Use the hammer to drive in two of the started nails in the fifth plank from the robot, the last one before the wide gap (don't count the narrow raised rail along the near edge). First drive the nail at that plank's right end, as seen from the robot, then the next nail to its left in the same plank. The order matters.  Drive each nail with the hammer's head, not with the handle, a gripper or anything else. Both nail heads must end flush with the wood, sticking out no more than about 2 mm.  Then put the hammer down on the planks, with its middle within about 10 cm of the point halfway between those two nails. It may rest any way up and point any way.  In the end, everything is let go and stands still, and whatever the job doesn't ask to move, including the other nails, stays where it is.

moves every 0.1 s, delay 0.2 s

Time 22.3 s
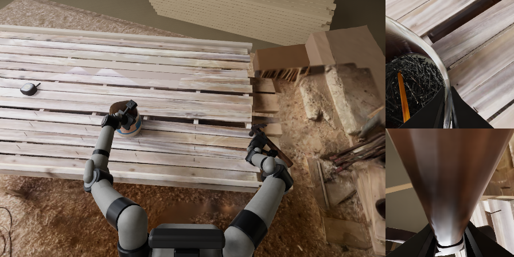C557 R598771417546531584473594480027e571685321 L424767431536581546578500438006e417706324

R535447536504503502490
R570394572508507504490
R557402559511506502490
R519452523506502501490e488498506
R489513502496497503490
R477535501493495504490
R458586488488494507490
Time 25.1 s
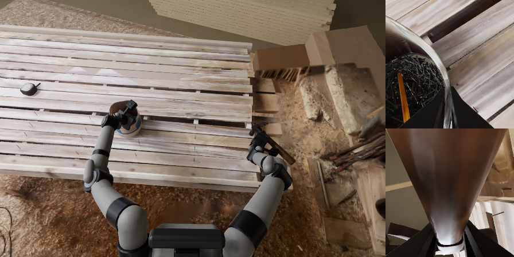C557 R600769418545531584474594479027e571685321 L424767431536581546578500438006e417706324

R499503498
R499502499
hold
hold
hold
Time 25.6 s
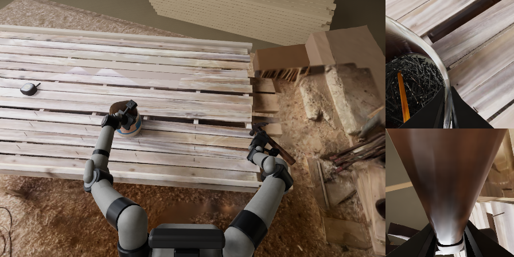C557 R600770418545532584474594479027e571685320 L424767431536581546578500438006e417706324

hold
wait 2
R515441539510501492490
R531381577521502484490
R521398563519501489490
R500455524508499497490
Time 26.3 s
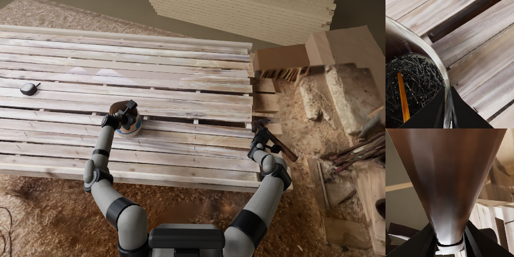C557 R608752431550517585484598490027e569685322 L424767431536581546578500438006e417706324

R489515500496498502490
R491531496494498502490
R482584478487498505490
R475637461480498508490
R465679433472499511490
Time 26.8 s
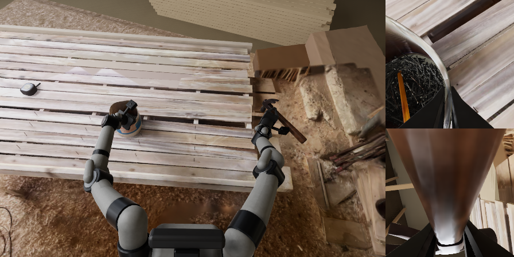C557 R608745436550511586486599496027e566688324 L424767431536581546578500438006e417706324

R455697412468498513490
R480554476490498505474
R489464521500496501469
R493434531504496500468
R502415536511497497471
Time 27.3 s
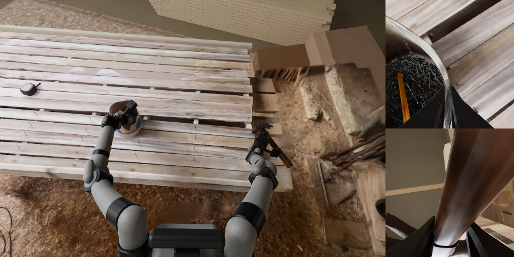C557 R607779423551527581481596480031e566699325 L424767431536581546578500438006e417706324

R499459502506499501475
R494510466497500507474
R492538454493500506474
R493539461495500502490
R498514483
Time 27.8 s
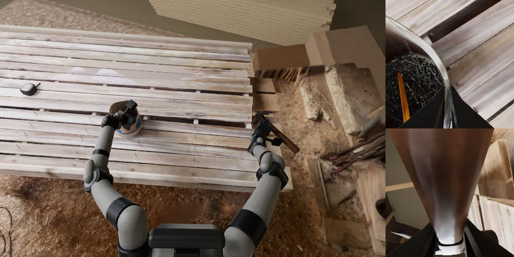C557 R601766422547526584477596483027e569686322 L424767431536581546578500438006e417706324

R503496498
R504495501
R503498500
hold
hold
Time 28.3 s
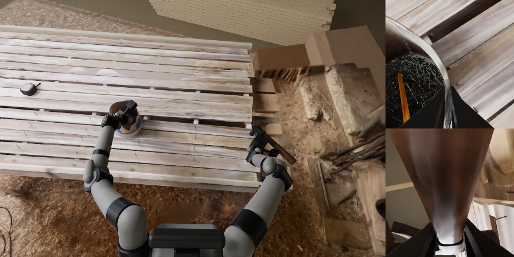C557 R600770417547526584477596483027e571686321 L424767431536581546578500438006e417706324

hold
R530441534511502496490
R558382567523504492490
R550378556523504492490
R520418523513502495490
R495484504
R488517501496497502490
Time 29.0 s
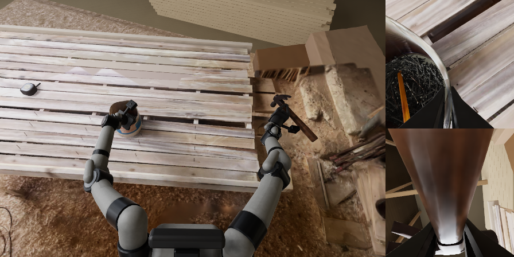C557 R622724435555495584489598513027e569684322 L424767431536581546578500438006e417706324

R472588488486496506490
R458648476478495510490e489552514
R443687454473495512490
R426699439470493514490
R472549485492496505490
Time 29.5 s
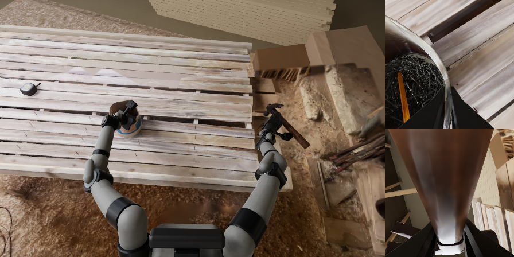C557 R610769426551520584478597490027e567689324 L424767431536581546578500438006e417706324

R508421535509497499473
R512410537511499497473
R518424528512501495474
R501485490499500500474
R479534463489498505474
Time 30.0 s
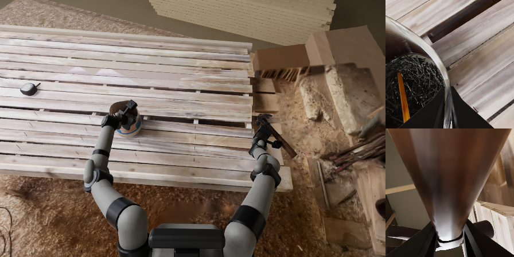C557 R609757432549514586480598495027e566693324 L424767431536581546578500438006e417706324

R474544460489498505490
R481529471496499502490
R492502491
R504495497e507498496
R505497499e506500497
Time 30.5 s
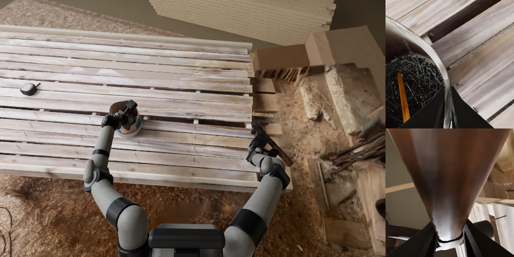C557 R600770418546526585475595484027e570687321 L424767431536581546578500438006e417706324

R501502499
R497505498
R496504499
R497503499
R498502500
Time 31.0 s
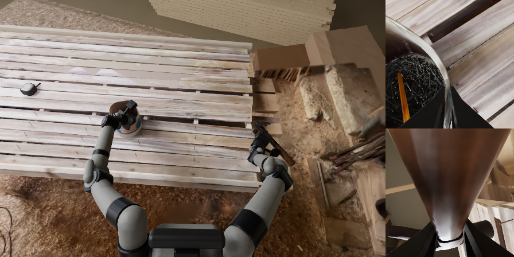C557 R602769418547525585475596485027e572686320 L424767431536581546578500438006e417706324

R498501500
hold
hold
hold
hold
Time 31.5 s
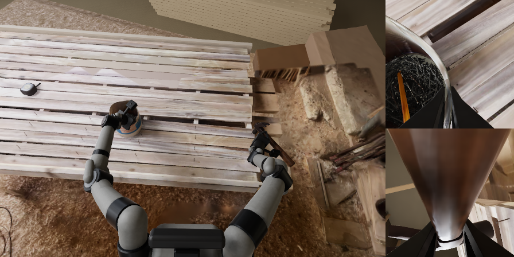C557 R601770418547525585475596485027e571687321 L424767431536581546578500438006e417706324

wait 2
R495500505500500499490
R490500510500500498490
R484507515501499496490
R480513517502498496490
R485515510501498497490
R494518503500499498490
R501515501500500498490
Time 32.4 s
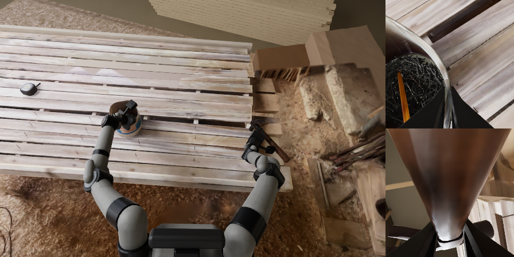C557 R594773424546522586480597486027e567692324 L424767431536581546578500438006e417706324

R505513500
R502511500
R501509501
R500506501
R503503500
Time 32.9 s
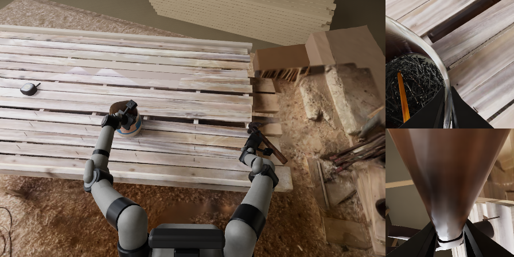C557 R596779424548521585483597486027e565698326 L424767431536581546578500438006e417706324

R505500499
R504499500
R504500500
R506500499
R507500498
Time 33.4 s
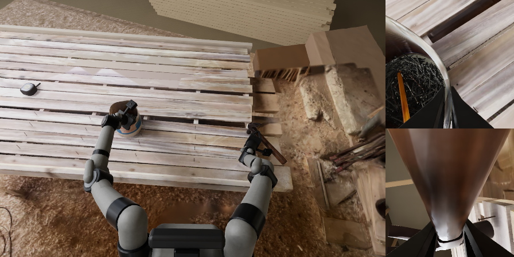C557 R595780424547521586482597486027e564699326 L424767431536581546578500438006e417706324

R509500497
R507501498
R505501498
R505501498
R505501498
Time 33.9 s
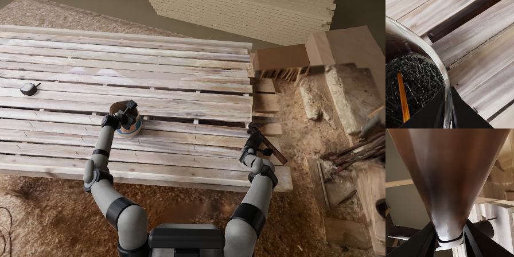C557 R596779424547520586482598487027e565699325 L424767431536581546578500438006e417706324

R505501498
R505501498
R505501498
R504501498
R504501498
R504501499
R504500499
R504500499
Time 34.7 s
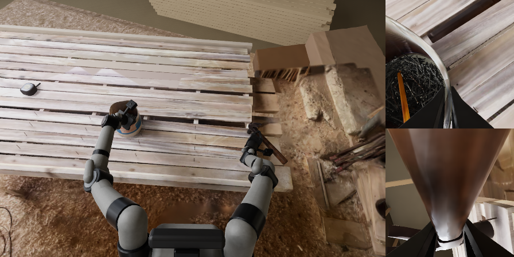C557 R596780424546521586482597486027e565699325 L424767431536581546578500438006e417706324

R503500499
R502500499
R502500499
R502500499
R502500499
R502500499
R502500499
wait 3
R503500499
R504500499
R505500499
R506499498
R505500498
R505500498
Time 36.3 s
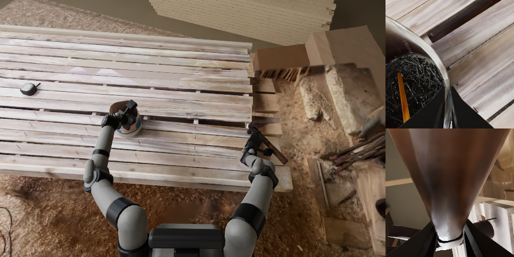C557 R597780424545521587482597487027e565699325 L424767431536581546578500438006e417706324

R505499499
R505499499
R505499498
R505499499
R505499499
R505499499
R505499499
R505500499
R505499499
R505499499
R505500499
R506500498
R508499498
R509499498
R510499497
R509499497
R509499497
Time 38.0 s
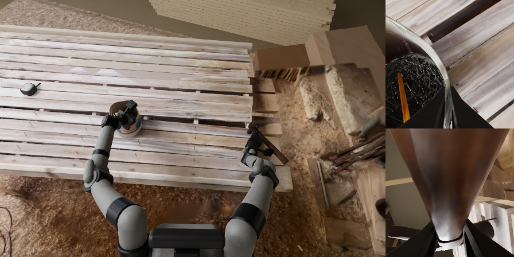C557 R597780424545521587481597487027e566699325 L424767431536581546578500438006e417706324

R509499498
R509499498
R509499497
R508499497
R508499498
R508499498
R508499498
R508499498
R508499498
R508499498
R508499498
R506499500501495498490
R505499503502489497490
R507499505501486498490
R507499506500485500490
R507498506500485500490
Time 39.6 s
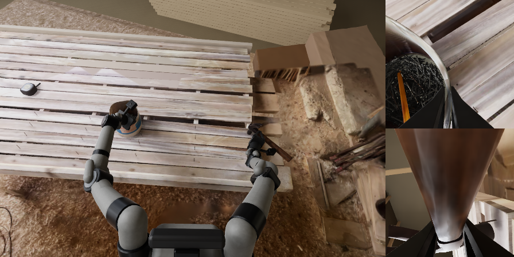C557 R598780425533518593486598486027e567701324 L424767431536581546578500438006e417706324

R507498506500486500490
R507498506500489500490
R507498506501491500490e492522499
R506498504501496500490
R504498503
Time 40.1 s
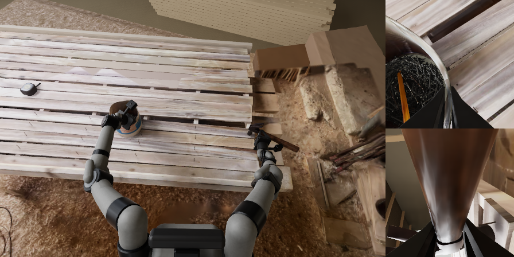C557 R601780427508519598490598482027e569707322 L424767431536581546578500438006e417706324

R501497503
R496496505
R488499506501499503490
R483502506500499504490
R482503506500498505490
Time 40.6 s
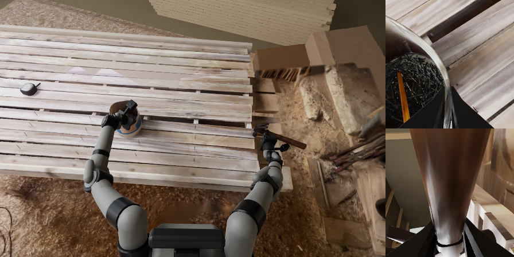C557 R608779425511518598494598483027e569711321 L424767431536581546578500438006e417706324

R482502506500498504490
R483500507501498504490
R485500506501498503490
R489500504
R494500502
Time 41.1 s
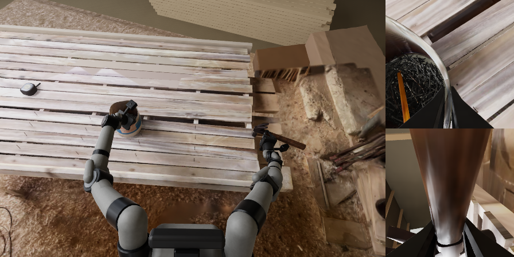C557 R606779426510518598491598483027e568711322 L424767431536581546578500438006e417706324

R495500502
R495500502
R495500502
R497500501
hold
hold
